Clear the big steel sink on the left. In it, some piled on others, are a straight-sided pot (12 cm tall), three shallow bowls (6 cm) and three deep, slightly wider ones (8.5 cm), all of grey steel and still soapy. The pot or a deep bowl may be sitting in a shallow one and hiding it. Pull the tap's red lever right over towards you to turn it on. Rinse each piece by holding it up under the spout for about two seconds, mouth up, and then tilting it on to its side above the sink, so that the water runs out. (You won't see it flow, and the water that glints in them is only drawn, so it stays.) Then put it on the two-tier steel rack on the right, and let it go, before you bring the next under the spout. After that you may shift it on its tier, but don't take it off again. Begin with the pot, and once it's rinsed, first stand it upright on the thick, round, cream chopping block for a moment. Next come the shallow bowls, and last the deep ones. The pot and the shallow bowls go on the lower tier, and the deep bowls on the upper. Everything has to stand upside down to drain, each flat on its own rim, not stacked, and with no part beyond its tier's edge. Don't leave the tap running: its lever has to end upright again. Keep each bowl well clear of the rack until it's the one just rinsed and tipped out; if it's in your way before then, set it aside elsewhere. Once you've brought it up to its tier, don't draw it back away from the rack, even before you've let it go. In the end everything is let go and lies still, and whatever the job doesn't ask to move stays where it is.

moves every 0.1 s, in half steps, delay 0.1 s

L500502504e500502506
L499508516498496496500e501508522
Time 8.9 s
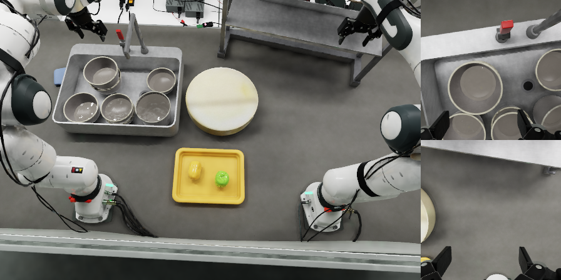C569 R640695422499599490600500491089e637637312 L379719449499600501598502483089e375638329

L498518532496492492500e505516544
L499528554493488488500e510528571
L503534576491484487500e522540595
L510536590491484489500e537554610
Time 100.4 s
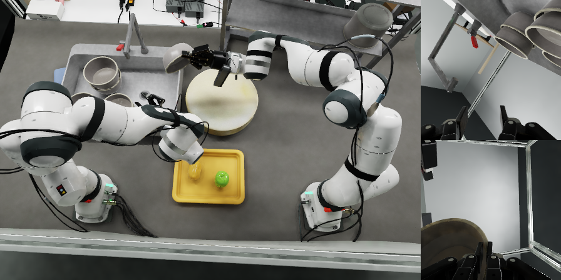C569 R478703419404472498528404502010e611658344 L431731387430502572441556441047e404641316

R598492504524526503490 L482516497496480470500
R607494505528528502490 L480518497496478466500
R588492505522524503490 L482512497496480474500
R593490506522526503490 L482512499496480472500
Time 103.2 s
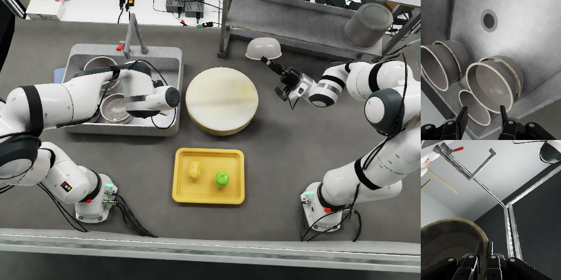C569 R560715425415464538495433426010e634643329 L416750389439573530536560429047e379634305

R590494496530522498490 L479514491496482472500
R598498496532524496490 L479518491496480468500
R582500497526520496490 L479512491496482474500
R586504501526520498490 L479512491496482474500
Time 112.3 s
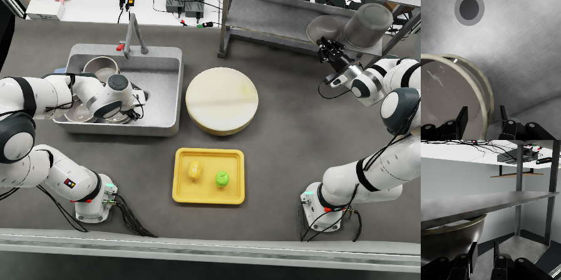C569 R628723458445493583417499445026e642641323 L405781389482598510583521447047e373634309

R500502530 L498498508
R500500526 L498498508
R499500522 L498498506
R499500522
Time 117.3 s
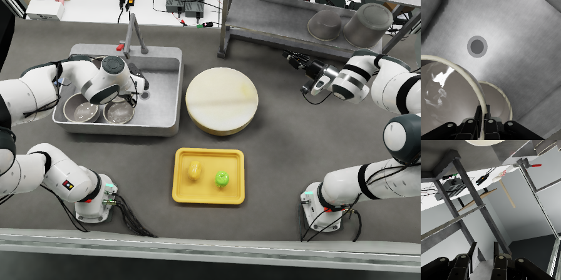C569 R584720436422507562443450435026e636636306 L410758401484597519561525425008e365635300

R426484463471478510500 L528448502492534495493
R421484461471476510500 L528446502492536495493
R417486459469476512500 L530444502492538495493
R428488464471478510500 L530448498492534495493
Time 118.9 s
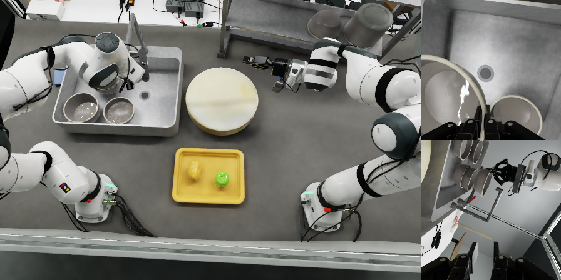C569 R537712421403502525488408462026e630638313 L418742413493597524517525405008e362635302

R420496471471474514500 L514486475492504493493
R416494469469472514500 L514486475492504493493
R426494473471474514500 L512486475492504493493
R420492471471474514500 L512486475492504493493
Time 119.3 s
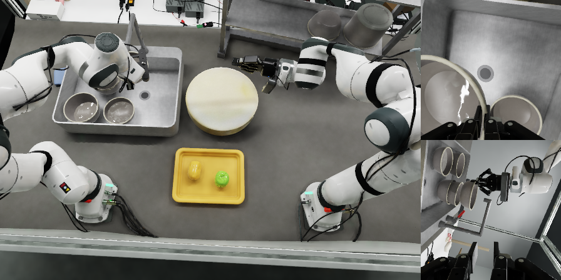C569 R526711417401497516499403474026e627640319 L419742413493597524517524404008e362635302

R416492471469474516500 L511486479494504494493
R426492473471476514500 L509488481496504494493
R420490473471476516500 L509488481496502494493
R416488473469476518500 L509488481496502494493
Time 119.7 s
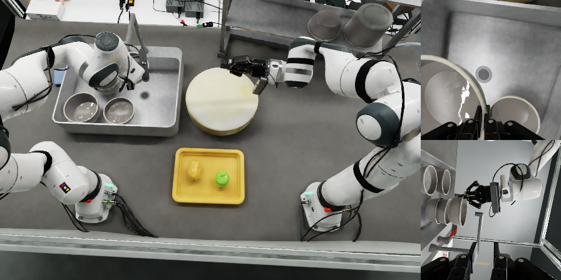C569 R514710413401491506508401487026e623642325 L419742412494597523516524404008e362635302

R427486479471478516500 L507488482496502494493
R421484481469478518500 L507488482496502494493
R417482481467478520500 L507488482496502494493
R427482482469480520500 L507488482496502494493
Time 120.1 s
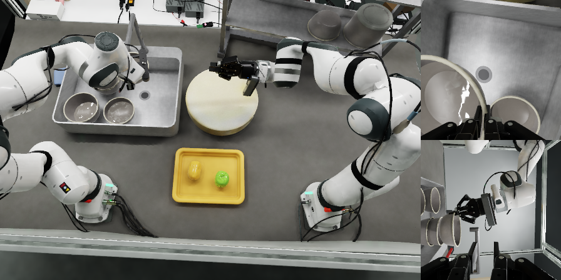C569 R503709409401484498516401502026e619646330 L419742412494597523516524404008e362635302

R425482483471480518500 L507488482494502494493
R431482486471482518500 L507490484496502496493
R437480488473484518500 L503492488
R451482491479486513500 L503496492
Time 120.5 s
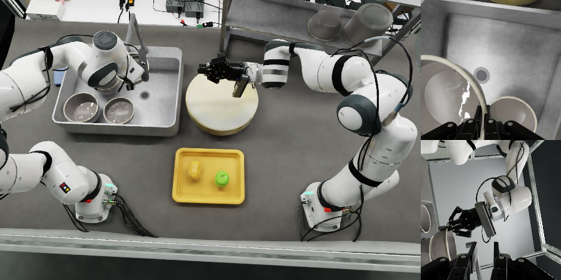C569 R492709406403476492522404516026e615650336 L420741411495598522516522404008e361635301

R461482492481488513500 L503500492
R468482494483488511500 L503500492
R474480496485490511500 L504500494
R476480495487490509500 L502500494
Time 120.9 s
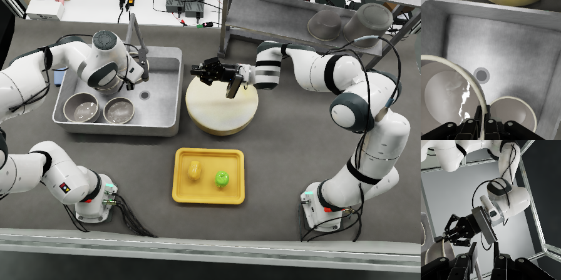C569 R486708405405472489525406525026e612654340 L420740411495598522516522404008e361635301

R478480495487492509500 L502500494
R480482495487492509500 L502500494
R480482493487492509500 L502500494
R482482493489492509500 L502500494
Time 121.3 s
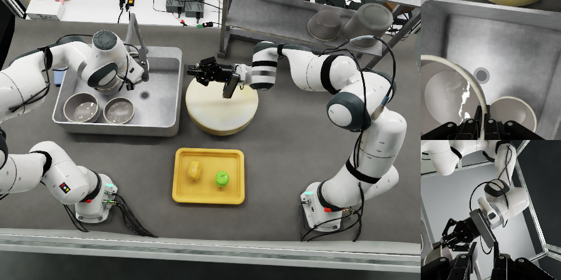C569 R482708404406469488526408529026e611656341 L420740411495598522516522404008e361635301

R488484497491494509500 L502500494
R492484498492496506500 L502500496
R498484500492496506500 L502500496
R500484500494496504500
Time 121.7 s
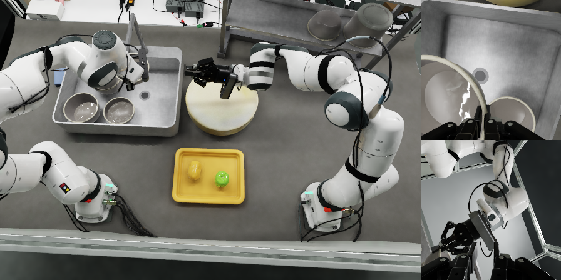C569 R480708404406467487527409531026e610657343 L420740410496598521516521404008e361635301

R500482498494496504500
R500482498494496504500
R500484498494496504500
R500484498494496504500
R500484498494496504500
R500484498494496504500
R500484498494496504500
R500486500496496504500
R502490502
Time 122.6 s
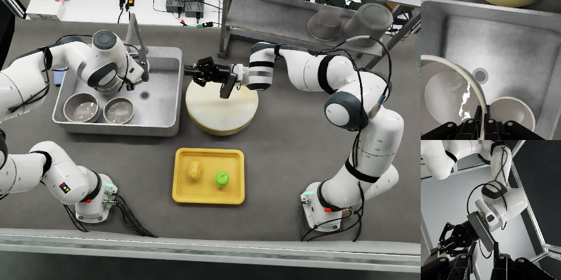C569 R480706403407466487528410533026e610657343 L420740410496598521516521404008e360635301

R504496502
R506500502
R506500502
R504500502
R504498500
R504498500
R504498500
R504500500
R504500500
R504500500
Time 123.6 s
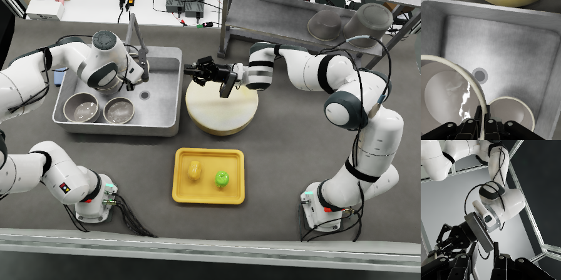C569 R480705404407465486529411534026e610657343 L420740410496598521516521404008e360635301

R504500500
hold
R504500500500500500535 L515510479505502510493
R502502498500500500535 L529520456509506519493
R502502496500500500534 L540528437514508527493
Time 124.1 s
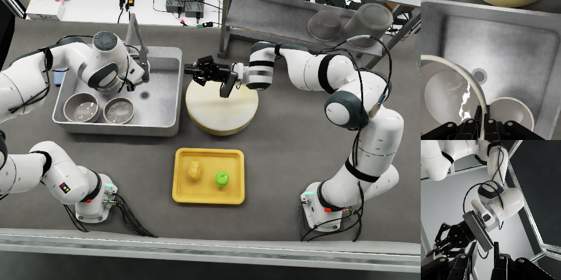C569 R480705404407465487529411534033e610657343 L422741408495598521514521403008e361635300

R502502496500500500521 L540528433520508539493
R502502496500500500508 L536524438527510546493
R502502496 L527514454531510550493
R502502496 L524508472533512550493
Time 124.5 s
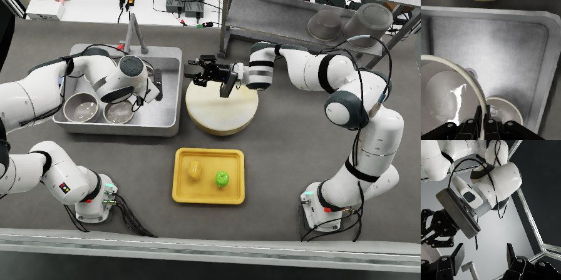C569 R480705404407464487529411535060e610658343 L429745396480594529504530405008e364635298

R502502498 L518500495533512550493
L515498509533512548493
L515490521533512548493
L520484527535512548493
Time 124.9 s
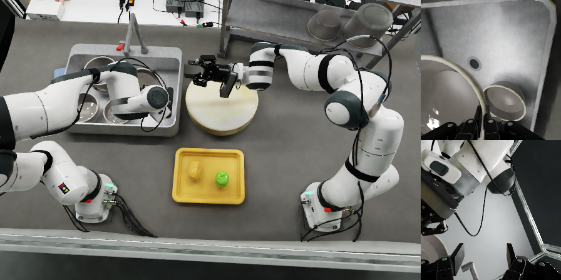C569 R480705404407464487529411535060e610658343 L430745389461581543489543410008e369635298

L522478531535512550493
L524474533535514548493
L524470537535514548493
L524466539537514548493
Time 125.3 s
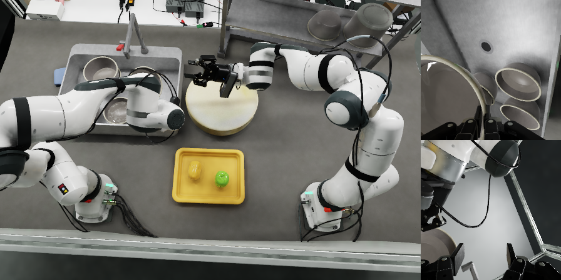C569 R480705404407464487529411535060e610658343 L430741390447563557472550418008e377634301

L523462541537514548493
L523458541537516546493
L523458541535518546493
L522456539535518546493
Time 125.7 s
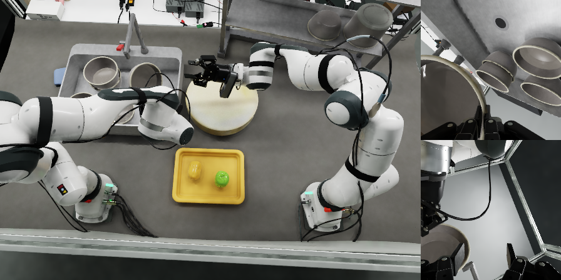C569 R480706404407464487529411535060e610658343 L429735392438539568454552428008e385635305

L522454539537518546493
L524454537537518546493
L526458534537520544493
L526460534535520544493
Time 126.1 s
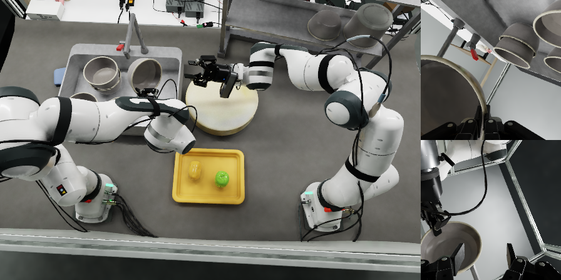C569 R480706404407464487529411535060e610658343 L428727395436513576437549439008e391636309

L526460532535522546493
L522460531535522546493
R472490500 L523476523524520535493
R444480501 L525492518515516521493
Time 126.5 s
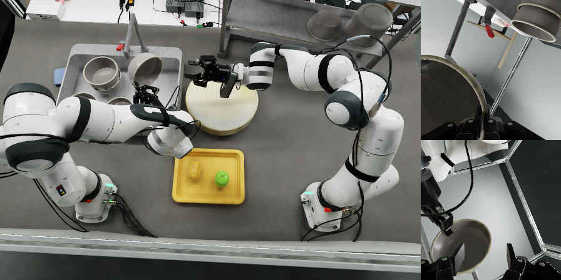C569 R480706404408464487529411535060e610658343 L428720398441487580424541450008e397638313

R440478504 L527498514509512509493
R419476513 L527496514506512506493
R405476520 L527496514506512504493
R417484523 L527496514506512504493
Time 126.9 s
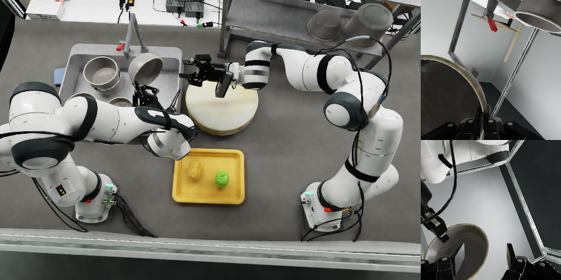C569 R474701402408464485529410533060e609658343 L428719398443483580421538452008e400639314

R416486527 L527498514506510504493
R420488531 L525498514506510504493
R432492532 L527498514506510504493
R436490532 L527498514506510504493
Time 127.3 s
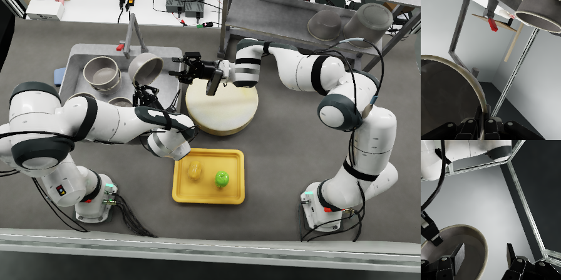C569 R465698402408465485529410532060e605661344 L428719398443482580421539452008e400639314

R440492532 L527498514506510504493
R442492530494502498500 L527500514506510504493
R450494527 L527500514506512504493
R453496523 L527500514506512504493
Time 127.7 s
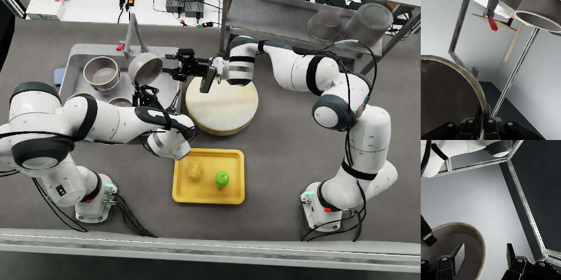C569 R459697404408464485530410532060e602664345 L428719398443482580421539452008e400639314

R457498523 L527500514506512504493
R459498523 L527500514506510504493
R459498523 L525500514506510504493
R459498521 L521502511504508504493
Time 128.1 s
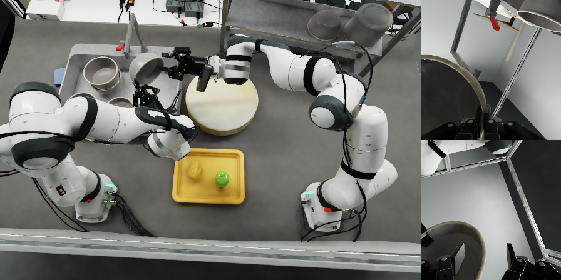C569 R456696405408464486530410532060e600666346 L429719398444481581420539454008e400639314

R461500518 L519504511504508502493
R467502516 L519504511504508502493
R471504516 L519504511504508502493
R475506516 L517504511504508502493
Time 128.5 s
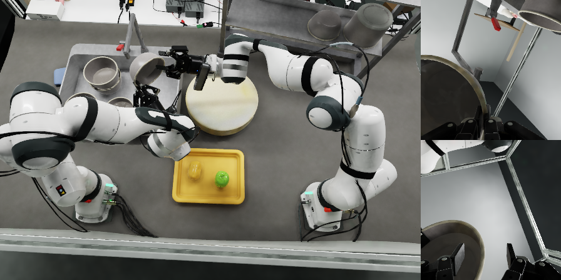C569 R454695406408464486530410533060e599667346 L429718398444481581420538454008e400639314

R477506515 L517504511504506502493
R479506513 L513504509502506502493
R479504511 L510504507
R481502509 L510504507
